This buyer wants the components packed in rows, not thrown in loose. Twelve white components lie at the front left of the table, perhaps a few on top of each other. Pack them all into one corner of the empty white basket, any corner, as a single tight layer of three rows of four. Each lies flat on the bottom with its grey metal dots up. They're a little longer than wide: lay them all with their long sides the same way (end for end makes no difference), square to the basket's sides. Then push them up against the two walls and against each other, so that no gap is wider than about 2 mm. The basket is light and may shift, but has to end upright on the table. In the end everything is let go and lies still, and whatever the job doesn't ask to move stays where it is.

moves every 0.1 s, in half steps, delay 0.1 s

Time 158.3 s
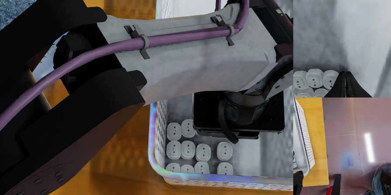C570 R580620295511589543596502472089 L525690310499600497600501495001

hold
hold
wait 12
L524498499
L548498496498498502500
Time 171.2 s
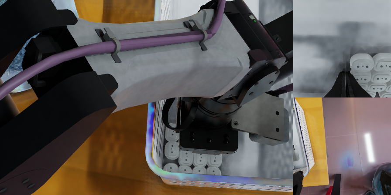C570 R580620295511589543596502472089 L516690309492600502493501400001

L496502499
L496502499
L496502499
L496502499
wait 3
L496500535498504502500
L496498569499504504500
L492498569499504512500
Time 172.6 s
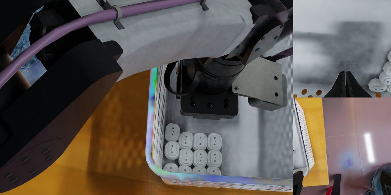C570 R580620295511589543596502472089 L514688319488599503496503400001

L487514479498504514500
L495514474497504508500
L492514471497502508500
L490512471497500506500
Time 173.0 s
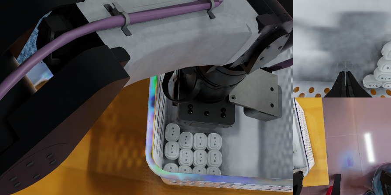C570 R580620295511589543596502472089 L513689317483598503493502400001

L493508475
L495502476
L499498478
L501498478
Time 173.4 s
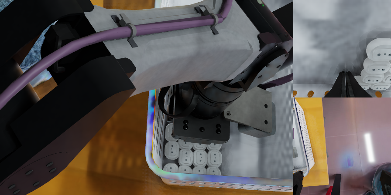C570 R580620295511589543596502472089 L511690312479598501493500400001

L505498479
L506498485
L507496493
L506498497
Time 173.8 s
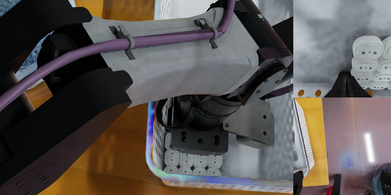C570 R580620295511589543596502472089 L510690309479598502493501400001

L504498498
L504498498
L504496500
L504496500
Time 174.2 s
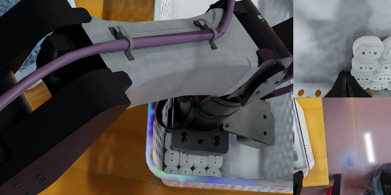C570 R580620295511589543596502472089 L511690309480598502493501400001

L504498500
L502498532500502502500
L502496566499504504500
L496498567499502510500
L482508553498500520500
L460520517496502531500
L454522500496504533500
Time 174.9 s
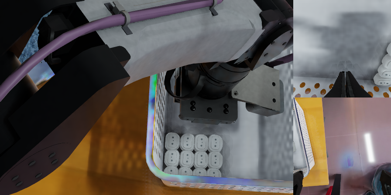C570 R580620295511589543596502472089 L513687318480598504495503400001

L462518489495502525500
L475516481496502519500
L483518474496502513500
L482518468498502512500
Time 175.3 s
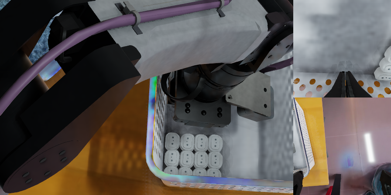C570 R580620295511589543596502472089 L510688317473596504494502400001

L480516466497500510500
L484510472499498508500
L491504475
L493500477
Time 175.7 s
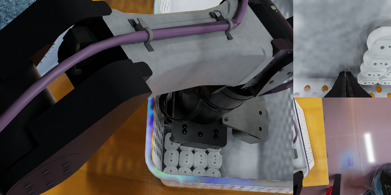C570 R580620295511589543596502472089 L508690311469595503493500400001

L494498485
L495500493
L494500499
L494502499
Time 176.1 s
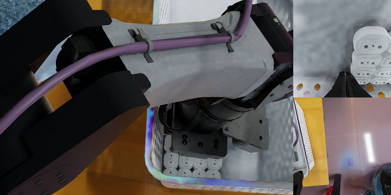C570 R580620295511589543596502472089 L508690309469595503493501400001

L494500499
L494500499
L494500499
L496500499
L501490506498502500500
L504478514
L525460519494504487500
L545444525495504472500
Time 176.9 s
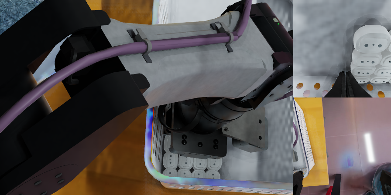C570 R580620295511589543596502472089 L508688309469595503493501400001

L558428529495504456500
L564416528494504448500
L558418525496504454500
L553424522497504460500
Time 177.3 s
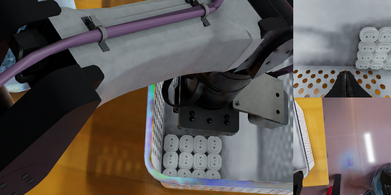C570 R580620295511589543596502472089 L514679313486599501494501400001

L538416515497504476540
L523404509497504488540
L517410510499504494532
L511428507499504494510
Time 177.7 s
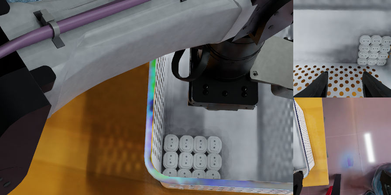C570 R580620295511589543596502472089 L520665315499600502494502400042

L500462500498504498506
L500482500
L502488504
L507488505
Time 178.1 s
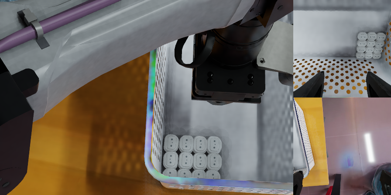C570 R580620295511589543596502472089 L519660315498600501494501400049

L511488507
L511488509501502494500
L509490509
L505496505
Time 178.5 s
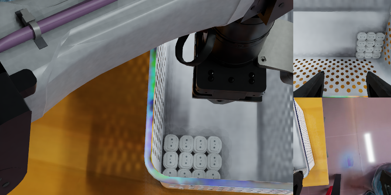C570 R580620295511589543596502472089 L520659315499600501493501400049

L502500504
hold
hold
hold
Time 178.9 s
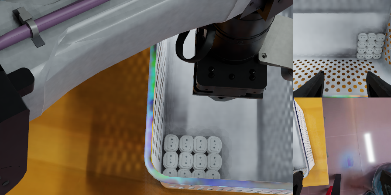C570 R580620295511589543596502472089 L520658316500600501493501400049

hold
hold
hold
hold
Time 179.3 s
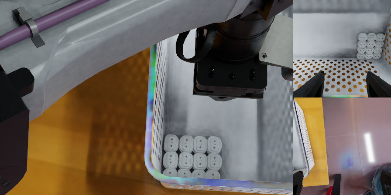C570 R580620295511589543596502472089 L520658316500600501493501400049

hold
hold
hold
hold
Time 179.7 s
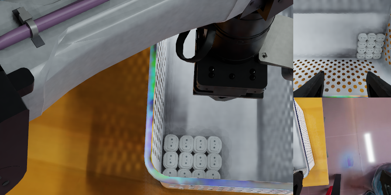C570 R580620295511589543596502472089 L520658316500600501493501400049

hold
hold
hold
hold
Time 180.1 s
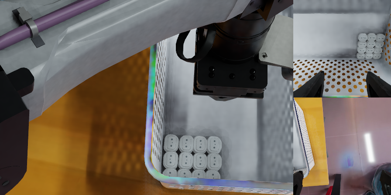C570 R580620295511589543596502472089 L520658316500600501493501400049

done
